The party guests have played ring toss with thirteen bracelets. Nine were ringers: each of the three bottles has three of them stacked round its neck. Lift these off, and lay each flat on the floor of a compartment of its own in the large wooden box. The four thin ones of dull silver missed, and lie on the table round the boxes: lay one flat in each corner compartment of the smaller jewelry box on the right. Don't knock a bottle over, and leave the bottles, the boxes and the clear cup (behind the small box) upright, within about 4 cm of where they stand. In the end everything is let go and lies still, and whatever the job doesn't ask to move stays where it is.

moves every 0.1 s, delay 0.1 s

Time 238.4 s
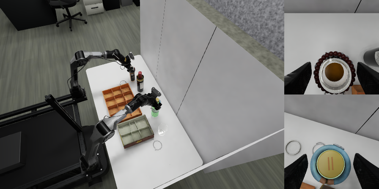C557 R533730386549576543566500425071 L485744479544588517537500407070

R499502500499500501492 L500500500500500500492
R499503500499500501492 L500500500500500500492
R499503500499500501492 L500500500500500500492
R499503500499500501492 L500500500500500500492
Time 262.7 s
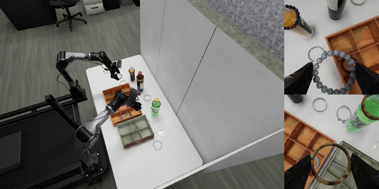C557 R495727379529589536581498441061 L458738451535594501498502400066

R469524499496493502500 L477527475501512503500
R477517500498494501500 L483521481500510503500
R477517500498494501500 L483521481500510502500
R474520500497494501500 L481522479500511502500
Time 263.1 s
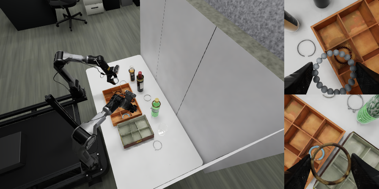C557 R486735377524591533585498447061 L451744445531595497487501401066

R469525499496493502500 L477527475500512503500
R476518500497495501500 L482521481500509503500
R477518500498495501500 L483520481500509503500
R475520500498495501500 L482521480500510503500
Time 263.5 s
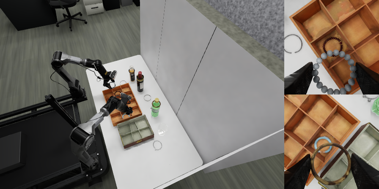C557 R477743377518594530588498453061 L444751438528596494476500403066

R470525498497494502500 L478525477500511503500
R477519499497495502500 L483520483500509502500
R479517499498496501500 L487515487500507501500
R479516500498496501500 L491512490501505501500
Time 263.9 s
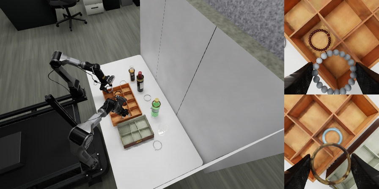C557 R469751376514595527591498459061 L438757432524597491466499406066

R478518500498496502500 L491511491500504501500
R481516500498497502500 L492511492500504501500
R485514500498498501500 L493509494501504501500
R490510500 L495507495
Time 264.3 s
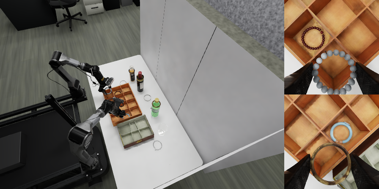C557 R462756375511596525593499464061 L435759430523597490462499407066

R492509500499499501500 L497505497
R492509500 L498505499
R492510500499498501500 L498505500
R492510500 L498504500
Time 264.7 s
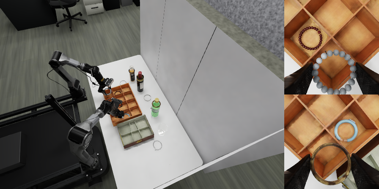C557 R460758375510597524594499465061 L435760429522597490461499408066

R492509500498499501500 L498504500
R492509500 L498505500
R493508500499499501500 L498505500
R495507500 L498504500
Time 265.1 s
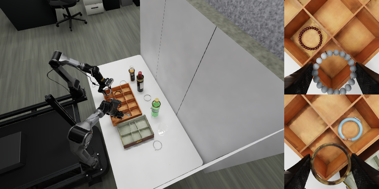C557 R458760375509597523594499467061 L435760429522597490461499408066

R497505500 L498504500
R497504501 L498504500
R498503501 L498504500
R498503500 L498505500
R498503500 L498504500
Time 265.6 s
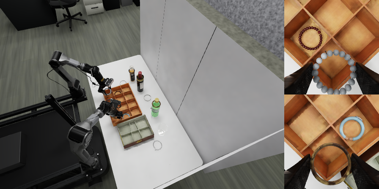C557 R457760375508597523594500467061 L435760429522597490461499408066

R498503500 L498503500
R498503500 L499503500
R498503500 L499503500
R498503501 L499502500
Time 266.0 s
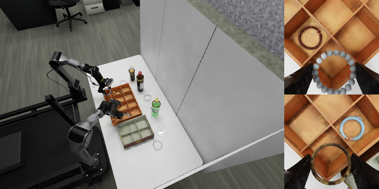C557 R457760375508597523594500467061 L435760429522597490461499408066

R499502501 L499502500
L499502500
L499503500
L499502500
L499502500
L499502500
L499502500
L499502500
L499502500
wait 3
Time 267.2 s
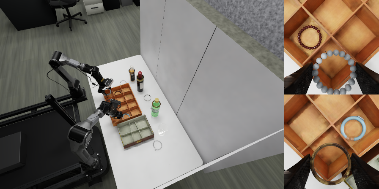C557 R457761375508597522594500467061 L434760429522597490460499408066

R499510501 L500511502
R499520502 L500520504
R499525501 L500525504
R500525500 L501525503
R501521500 L501522502
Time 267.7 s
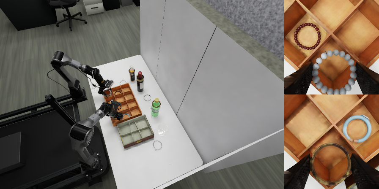C557 R456767375508597522594500467061 L434766429522597490458500409066

R501518500 L501519501
R501511500500501499514 L501512501499499500514
R501505500500501500505 L501506501499499501505
R500503498 L498504501
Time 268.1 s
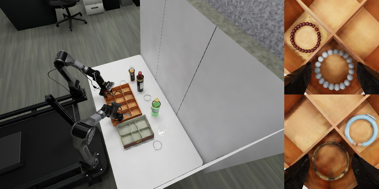C557 R456772376508597523594501465067 L435771430523597490459501409071

R500504498 L497504500
R500503498 L497504500
R500503497 L497504500
R500503497 L497503500
R501492499 L499491500
R501480500 L500478500
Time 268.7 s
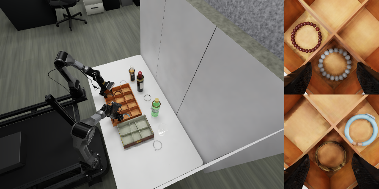C557 R456772376508597523593501464066 L435771430523597490459501409070

R509462501499499498516 L508462508499495500512
R516447502502501497516 L515451516499491498512
R528450503505504496508 L521459525499486496506
R537461500506506495500 L523471529499484496500
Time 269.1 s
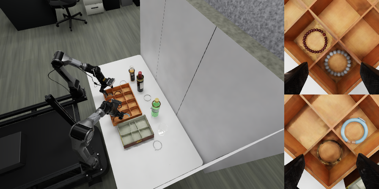C557 R458762377509597524593500463081 L439760432525596491462500407082

R542472497506507495500 L523481531499483496500
R530481496504505496500 L515489522499488498500
R530481497504505495500 L515491522499488498500
R535478498505506494500 L518490525499486498500
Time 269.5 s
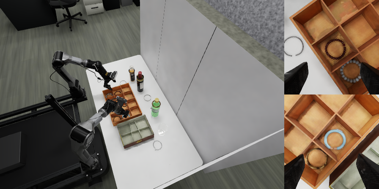C557 R469754377514595528590500456082 L446754441531595495477502403082

R542474499506507493500 L523487531499483497500
R533479499505505494500 L517491523499488498500
R533479499505505494500 L516491523499488497500
R537478499505506494500 L519490525499486497500
